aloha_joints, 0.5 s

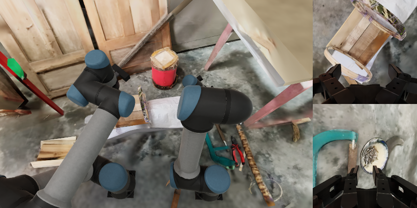R joints -186 -70 125 -164 -122 -31, 526 -288 85, 20 -56 -80, 27 -76 60, 26. L joints -204 -120 114 -90 -90 18, 330 229 350, 9 -4 -100, -67 -74 -3, 85. Camera -156 16 1087, 53 3 -85, 2 -100 -2
[-3.559, -2.090, 1.989, -1.565, -1.574, 0.316, 1.00, -3.252, -1.214, 2.184, -2.859, -2.138, -0.547, 0.31]

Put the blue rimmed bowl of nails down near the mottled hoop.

[-3.559, -2.090, 1.989, -1.565, -1.574, 0.316, 1.00, -3.259, -1.123, 2.169, -2.934, -2.136, -0.557, 0.31]
